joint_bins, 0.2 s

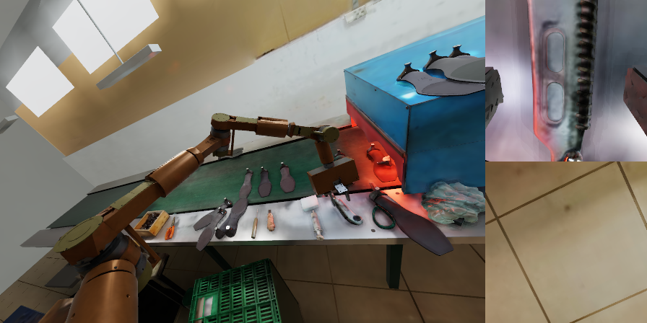R joints 116 -89 -69 -79 11 51 -7, 524 -414 -345, 34 2 -94, 1 -100 -1, 84. L joints 151 -62 -155 -63 -118 59 92, 790 201 48, -19 -18 -97, -71 70 1, 48. Base. Head 45 40. Camera 327 24 617, 52 71 -47, 59 -70 -40

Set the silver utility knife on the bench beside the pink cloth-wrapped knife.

128 128 128 128 128 128 128 255 130 126 128 131 128 127 129 148 128 128 128 128 128
